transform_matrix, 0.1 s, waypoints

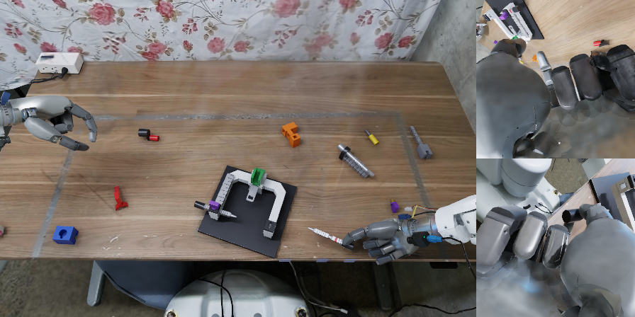R 311 -256 69, -25 93 -29, -5 28 96, 13, tips -47 -142 236, -47 -164 235, -18 -133 140, 0 -134 138, 15 -145 126. L 477 321 253, -37 -57 -73, 92 -15 -35, 21, tips -60 148 217, -60 177 217, -27 150 121, -12 153 121, 8 162 108. Camera 32 1 866, 55 -1 -84, -1 -100 0
right matrix: -0.968 -0.051 -0.247 0.311 -0.251 0.285 0.925 -0.256 0.024 0.957 -0.288 0.069; gripper: 0.013; thumb: -0.047 -0.142 0.236; index: -0.047 -0.164 0.235; middle: -0.018 -0.133 0.140; ring: 0.000 -0.134 0.138; little: 0.015 -0.145 0.126
left matrix: -0.098 0.924 -0.371 0.477 0.805 -0.146 -0.575 0.321 -0.585 -0.355 -0.729 0.253; gripper: 0.021; thumb: -0.060 0.148 0.217; index: -0.060 0.177 0.217; middle: -0.027 0.150 0.121; ring: -0.012 0.153 0.121; little: 0.008 0.162 0.108

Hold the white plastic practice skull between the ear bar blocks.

right matrix: -0.951 -0.025 -0.310 0.308 -0.308 0.206 0.929 -0.236 0.040 0.978 -0.203 0.063; gripper: 0.000
left matrix: -0.098 0.925 -0.368 0.477 0.802 -0.145 -0.579 0.321 -0.589 -0.352 -0.728 0.253; gripper: 0.023; thumb: -0.059 0.149 0.217
